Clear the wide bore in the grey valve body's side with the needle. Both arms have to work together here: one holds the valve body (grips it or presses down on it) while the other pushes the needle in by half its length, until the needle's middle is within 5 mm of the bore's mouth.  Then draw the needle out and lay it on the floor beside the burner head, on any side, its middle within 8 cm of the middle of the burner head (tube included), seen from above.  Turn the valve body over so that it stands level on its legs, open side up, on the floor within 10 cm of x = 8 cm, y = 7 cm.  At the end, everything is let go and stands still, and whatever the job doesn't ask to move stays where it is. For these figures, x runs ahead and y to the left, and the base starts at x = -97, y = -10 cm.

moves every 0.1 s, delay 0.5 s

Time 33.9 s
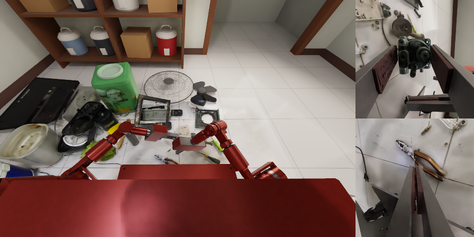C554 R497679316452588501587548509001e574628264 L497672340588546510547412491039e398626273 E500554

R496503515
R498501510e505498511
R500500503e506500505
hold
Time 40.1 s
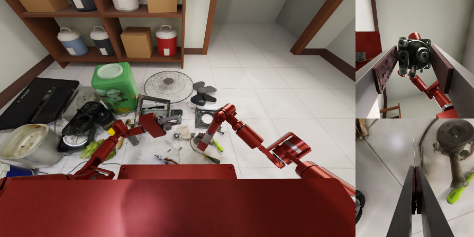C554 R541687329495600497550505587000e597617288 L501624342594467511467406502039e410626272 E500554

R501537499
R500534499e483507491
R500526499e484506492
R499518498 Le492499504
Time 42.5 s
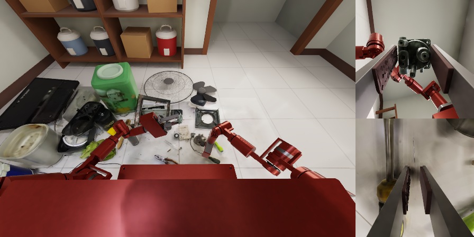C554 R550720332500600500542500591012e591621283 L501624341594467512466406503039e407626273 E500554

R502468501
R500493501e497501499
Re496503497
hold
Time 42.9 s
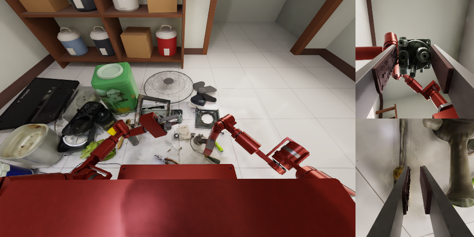C554 R550700332500600500542500591012e597620284 L501624341594467512466406503039e407626273 E500554

hold
hold
hold
hold
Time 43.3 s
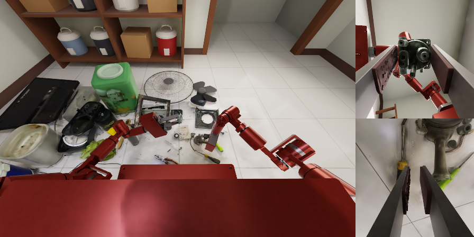C554 R550692333500600500543500591012e599618286 L501624341594467512466406503039e407626273 E500554

R494489501504499510540
R487479503507498521540
R487477504507498525540
R487476503507498525523
R487476503507498524508
R487477503506498524500
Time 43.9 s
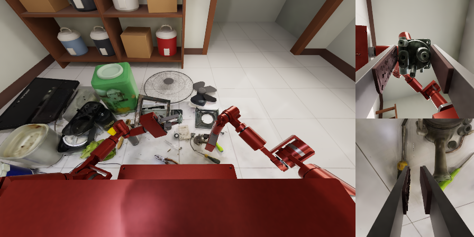C554 R548689333494600502541501591027e602620283 L501624341594467512466406503039e407626273 E500554

R487477503507498524500
R486476503507498525500
R486475503506498525500
R487475503506498525500
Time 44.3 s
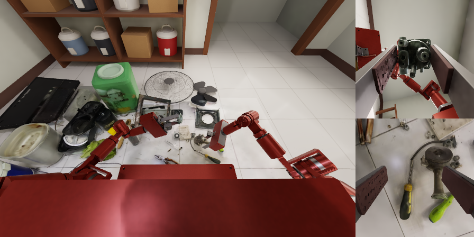C554 R542679334457590512536505593070e614623273 L501624341594467512466406503039e407626273 E500554

R486475503507498525500
R486476503506499524500
R485475503506498525500
R486474503506498525500
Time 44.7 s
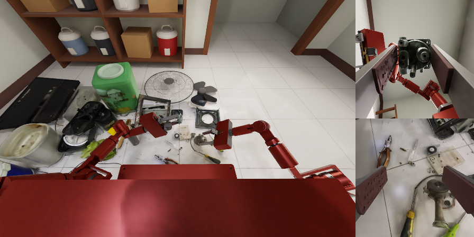C554 R536669335430570517530507595070e619626263 L501624341594467512466406503039e407626273 E500554

R485473503506498526500
R485473503507497526500
R485472503507497526500
R485471504507498526500
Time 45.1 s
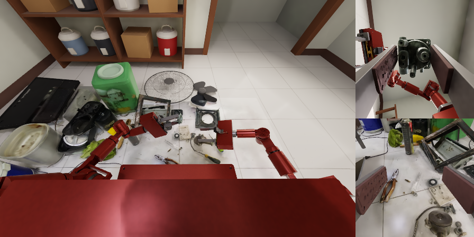C554 R530659337410538520524507597070e616629257 L501624341594467512466406503039e407626273 E500554

R484472504506498523500
R484473504505497521500
R481477504504498512500
R478480504502499504500
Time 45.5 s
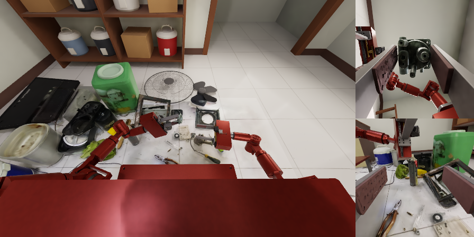C554 R523647338402495517517504599070e603630262 L501624341594467512466406503039e407626273 E500554

R476485503500500498500
R474486503499500494500
R485493501500500496500
R497499500
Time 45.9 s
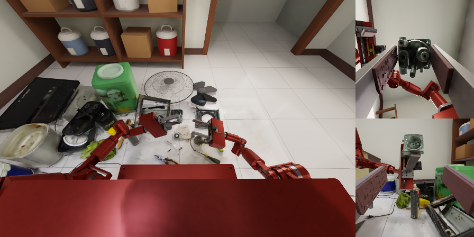C554 R516636340406467512512500599070e591627272 L501624341594467512466406503039e407626273 E500554

hold
hold
hold
R493499499
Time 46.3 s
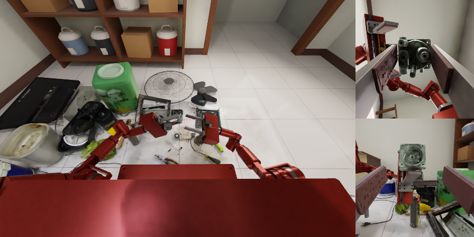C554 R507629341405471512513500599070e588627270 L501624341594467512466406503039e407626273 E500554

R485498499500499500500
R484497499
R487497500
R488497501
R488497502
R493498501
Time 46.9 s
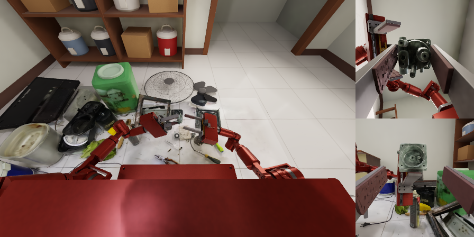C554 R505630340405471512512500599070e587627270 L501624341594467512466406503039e407626273 E500554

R498499500
hold
hold
R500501500500500500460
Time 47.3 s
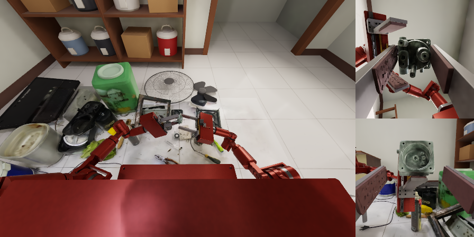C554 R500628341405471511512500599070e584627270 L501624341594467512466406503039e407626273 E500554

R500501500500500500460
R500500500500500500460
R500500500500500500460
R500501500499500500460
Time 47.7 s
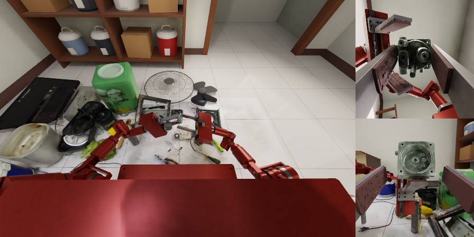C554 R499628341405471511512500599070e583627270 L501624341594467512466406503039e407626273 E500554

R500500500500500500460
hold
hold
hold
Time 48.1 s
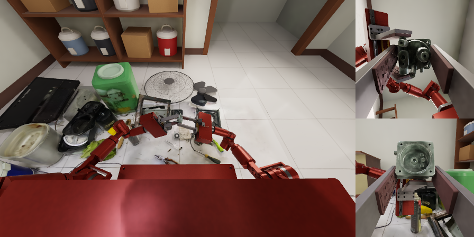C554 R499628341405471512512500599043e583627270 L501624341594467512466406503039e407626273 E500554

hold
B500505500
B500510500
B500515500
B500518500
B500518500
B500518500
B500518500
B500518500
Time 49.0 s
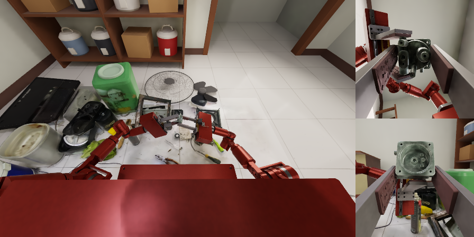C554 R499628341405471512512500599043e583627270 L501624341594467512466406503039e407626273 E500554

B500518500
B500518500
B500518500
B500518500
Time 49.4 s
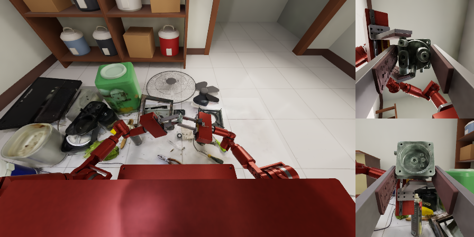C554 R499628341405471512512500599043e583627270 L501624341594467512466406503039e407626273 E500554

B500517500
B500517500
B500517500
B500518500
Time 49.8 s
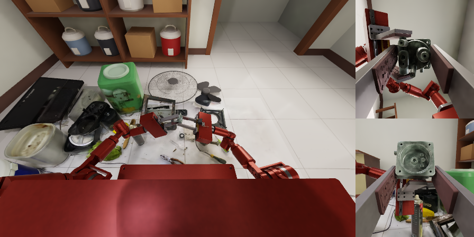C554 R499628341405471512512500599043e583627270 L501624341594467512466406503039e407626273 E500554

B500513500
B500508500
hold
hold
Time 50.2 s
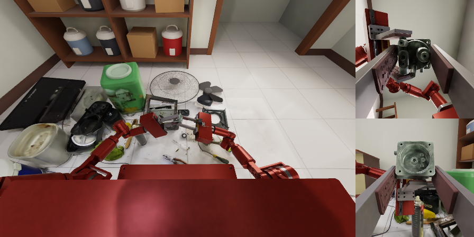C554 R499628341405471512512500599043e584627270 L501624341594467512466406503039e407626273 E500554

hold
hold
L500500500500500500532
L500500500500500500532
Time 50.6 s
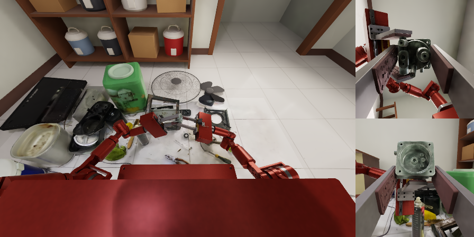C554 R499628341405471512512500599043e583627270 L501624341594467512466406503039e407626273 E500554

L500500500500500500518
hold
hold
hold
L500501500
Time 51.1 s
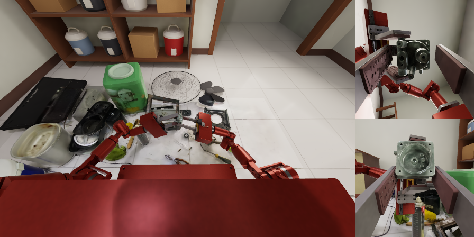C554 R499628341405472511512500599043e583627270 L501624341594467512466406503070e407626273 E500554

L499501500
L492503499
L485505498
R501501500 L474507497
R502501500 L465509496
R505506499499500498490 L456503496
R508510499498501496490 L452495495
R505522500496503489490 L446488494
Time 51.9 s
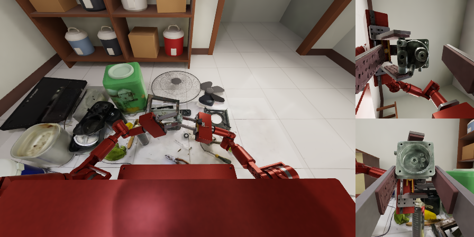C554 R499628341405472512512500599043e584627270 L498624341594467511467406502071e404626273 E500554

R501531500495504483490 L442484494
R498537500494505480490 L466491497
R495540500493506477490 L491499499
R494542500492506476490
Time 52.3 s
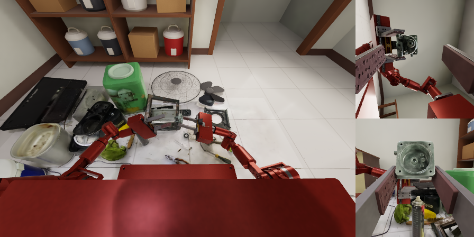C554 R501630341404474512512501599043e585628268 L481625339594467511466406502071e394627269 E500554

R495543500492506476490
R495542500493506476490
R495540501494506476490
R495539501494505476490
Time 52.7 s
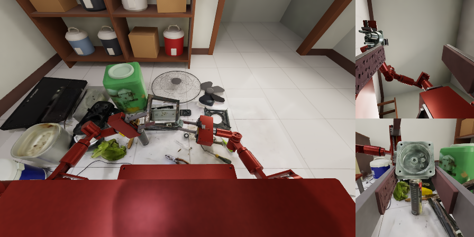C554 R500644341402504520521506598043e591631262 L466620338594467511467406502071e384627265 E500554

R495538502494505477490
R495538502494505477490
R494537501493505477490
R494537501493505477490
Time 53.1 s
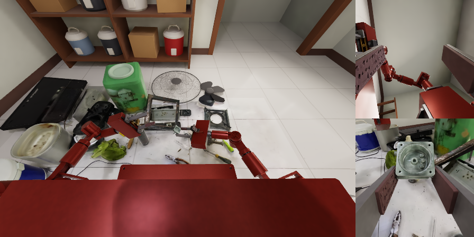C554 R498660341411536526531509595043e595632260 L466620338594467511467406502071e384627265 E500554

R494537501494505477490
R492540502495504482490
R489544503496503487490
R489544503498501493490
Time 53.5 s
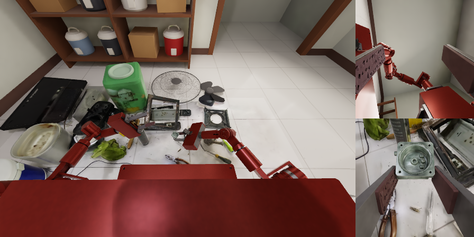C554 R496677341431567527542506591043e590629266 L466620338594467512467406502071e384627265 E500554

R488540503
R493532502
R496523501
R498511501
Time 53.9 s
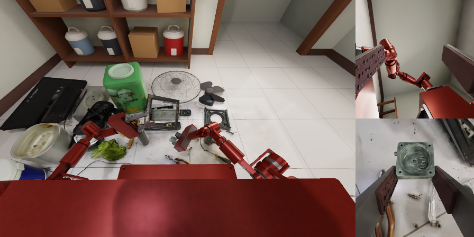C554 R494695342456587524549501587043e576624274 L466620338594467512467406502071e384627265 E500554

R499503500
hold
hold
R500502500
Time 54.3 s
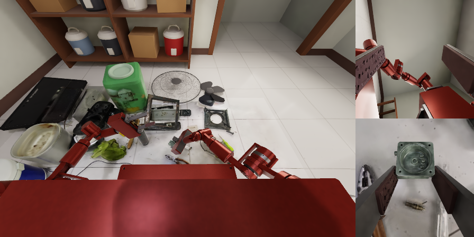C554 R490712343460589523549500587043e565618278 L466620338594467512467406502071e384627265 E500554

R500504500
R500504501
R501504501
R500504500
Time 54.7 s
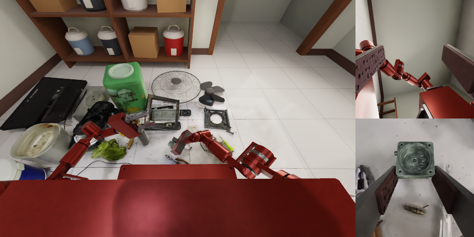C554 R490713343460589523550500587043e563617278 L466620338594467512467406502071e384627265 E500554

R500505500
R500504501
R500503500
R500500500
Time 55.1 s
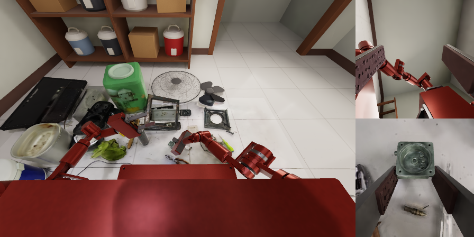C554 R490714343460589523550500587043e562616279 L466620338594467512467406502071e384627265 E500554

hold
hold
hold
hold
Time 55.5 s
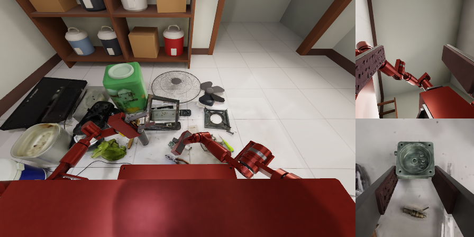C554 R490715343459588523550500587043e561615279 L466620338594467512467406502071e384627265 E500554

R500502500500500500533
R500501500500500500533
R500501500500500500526
R500500500500500500506
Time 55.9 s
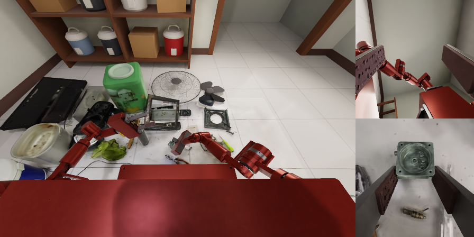C554 R490715343459588523549500587043e561615279 L466620338594467512467406502071e384627265 E500554

hold
hold
hold
hold
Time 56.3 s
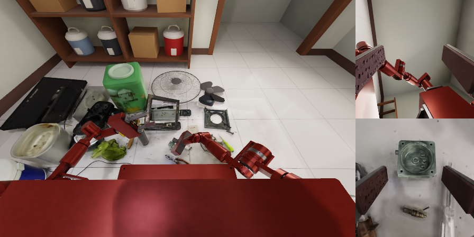C554 R490715343460589523550500587072e561615279 L466620338594467512467406502071e384627265 E500554

hold
hold
hold
R501496499
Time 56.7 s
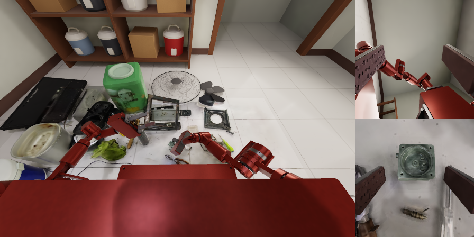C554 R490715343459588523550500587075e561616279 L466620338594467512467406502071e384627265 E500554

R503491499
R506488498
R507485497
R508476496
R509468495
R511463495
R512459495
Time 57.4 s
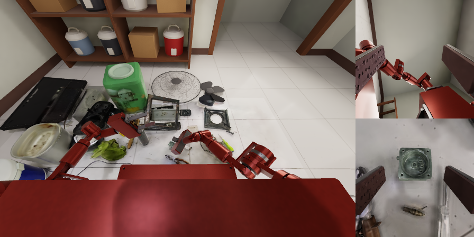C554 R491711343459588524550500587075e565618278 L466620338594467512467406502071e384627265 E500554

R507477497
R503496499
hold
hold
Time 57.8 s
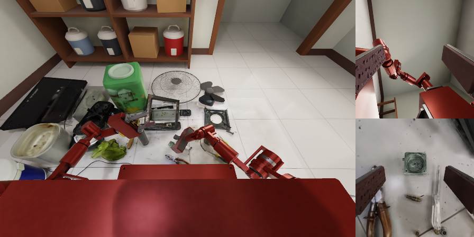C554 R493699341459588523549500587075e572622276 L466620338594467512467406502071e384627265 E500554

hold
hold
hold
hold
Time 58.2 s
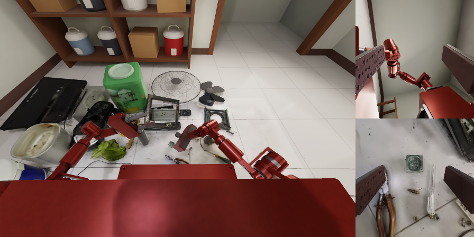C554 R495691340459588524550500587075e576624275 L466620338594467512467406502071e384627265 E500554

hold
hold
hold
hold
